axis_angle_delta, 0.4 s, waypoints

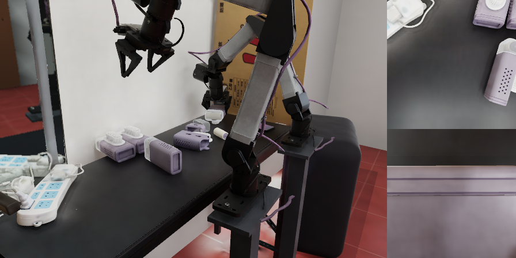R 393 -338 43, 13 -39 -91, -95 -32 1, 72. L 276 282 319, 47 2 -88, 2 -100 -1, 90. Camera -272 868 447, 52 -79 -34, -83 -55 0

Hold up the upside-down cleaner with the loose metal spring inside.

right position: -0.6 0.4 5.2; rotation: 0.72 0.59 0.37 2.0; gripper: 5.1
left position: 0.6 -0.3 0.2; rotation: -0.68 -0.71 0.18 2.2
